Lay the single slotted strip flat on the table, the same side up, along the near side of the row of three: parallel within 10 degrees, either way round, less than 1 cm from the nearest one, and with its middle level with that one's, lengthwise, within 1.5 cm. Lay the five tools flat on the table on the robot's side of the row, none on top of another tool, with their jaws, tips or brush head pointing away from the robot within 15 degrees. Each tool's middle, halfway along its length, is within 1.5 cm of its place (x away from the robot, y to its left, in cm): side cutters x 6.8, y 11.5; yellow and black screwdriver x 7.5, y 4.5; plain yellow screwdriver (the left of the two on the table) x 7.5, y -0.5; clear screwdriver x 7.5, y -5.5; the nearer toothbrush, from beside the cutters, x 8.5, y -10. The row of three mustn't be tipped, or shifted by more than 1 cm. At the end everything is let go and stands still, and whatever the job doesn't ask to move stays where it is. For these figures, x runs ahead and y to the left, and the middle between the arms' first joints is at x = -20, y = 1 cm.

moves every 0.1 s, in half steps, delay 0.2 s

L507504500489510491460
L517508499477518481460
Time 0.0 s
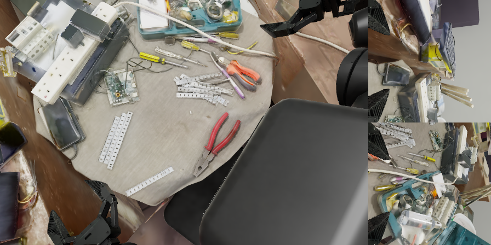C578 R547658360422560520525500597095e618634268 L427657243432526569571501570095e535631142

L517494499468526480460e393518468
L519492500462532478460e348536489
L512488496459534483473
L512486500460538484484
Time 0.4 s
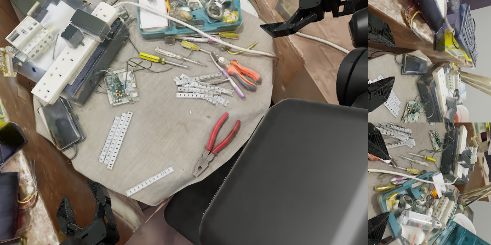C578 R547658360422560520525500597095e618634268 L433662243450551570581499558053e521634139

L510488504459540490493e258464512
L504490505459540493500
L517512487447546490500e248338487
L525514476438554489500e248312516
